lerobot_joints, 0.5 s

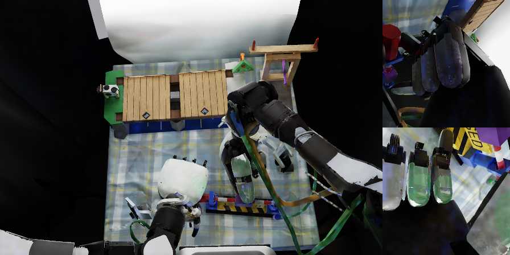R joints -15 -95 102 15 -77 -51, 330 -69 74, -92 32 -25, -29 -9 95, 73, tips 48 126 69, 56 30 77, 29 84 -6, 46 77 -14, 60 74 -27. L joints 28 -70 26 94 69 -39, 320 37 85, -5 -41 -91, 99 -13 0, 17, tips 25 -92 77, 28 -52 82, 19 -76 9, 36 -75 -1, 51 -74 -12. Camera 165 -7 924, 36 6 -93, 1 -100 -6
{"right_j1.pos": -14.5, "right_j2.pos": -94.6, "right_j3.pos": 101.6, "right_j4.pos": 15.4, "right_j5.pos": -76.9, "right_j6.pos": -50.5, "right_grip.pos": 76, "right_thumb_x.pos": 48.2, "right_thumb_y.pos": 126.1, "right_thumb_z.pos": 68.5, "right_index_x.pos": 56.3, "right_index_y.pos": 29.8, "right_index_z.pos": 76.9, "right_middle_x.pos": 29.1, "right_middle_y.pos": 84.3, "right_middle_z.pos": -5.9, "right_ring_x.pos": 46.2, "right_ring_y.pos": 77.2, "right_ring_z.pos": -14.0, "right_little_x.pos": 60.0, "right_little_y.pos": 74.0, "right_little_z.pos": -27.1, "left_j1.pos": 28.2, "left_j2.pos": -70.4, "left_j3.pos": 25.5, "left_j4.pos": 94.3, "left_j5.pos": 68.8, "left_j6.pos": -38.7, "left_grip.pos": 18, "left_thumb_x.pos": 25.3, "left_thumb_y.pos": -91.8, "left_thumb_z.pos": 76.9, "left_index_x.pos": 28.4, "left_index_y.pos": -52.1, "left_index_z.pos": 81.9, "left_middle_x.pos": 18.7, "left_middle_y.pos": -76.3, "left_middle_z.pos": 9.0, "left_ring_x.pos": 35.7, "left_ring_y.pos": -75.4, "left_ring_z.pos": -0.7, "left_little_x.pos": 51.4, "left_little_y.pos": -74.4, "left_little_z.pos": -12.0}

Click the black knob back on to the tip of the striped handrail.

{"right_j1.pos": -6.1, "right_j2.pos": -87.6, "right_j3.pos": 92.7, "right_j4.pos": 0.1, "right_j5.pos": -74.7, "right_j6.pos": -43.9, "right_grip.pos": 58, "right_thumb_x.pos": 49.2, "right_thumb_y.pos": 120.3, "right_thumb_z.pos": 68.4, "right_index_x.pos": 56.9, "right_index_y.pos": 34.2, "right_index_z.pos": 76.3, "right_middle_x.pos": 29.1, "right_middle_y.pos": 84.3, "right_middle_z.pos": -5.9, "right_ring_x.pos": 46.2, "right_ring_y.pos": 77.2, "right_ring_z.pos": -14.0, "right_little_x.pos": 60.0, "right_little_y.pos": 74.0, "right_little_z.pos": -27.1, "left_j1.pos": 28.2, "left_j2.pos": -70.4, "left_j3.pos": 25.5, "left_j4.pos": 94.3, "left_j5.pos": 68.8, "left_j6.pos": -38.7, "left_grip.pos": 0, "left_thumb_x.pos": 25.5, "left_thumb_y.pos": -91.9, "left_thumb_z.pos": 76.7, "left_index_x.pos": 28.4, "left_index_y.pos": -51.9, "left_index_z.pos": 82.0, "left_middle_x.pos": 18.7, "left_middle_y.pos": -76.3, "left_middle_z.pos": 9.0, "left_ring_x.pos": 35.7, "left_ring_y.pos": -75.4, "left_ring_z.pos": -0.7, "left_little_x.pos": 51.4, "left_little_y.pos": -74.4, "left_little_z.pos": -12.0}
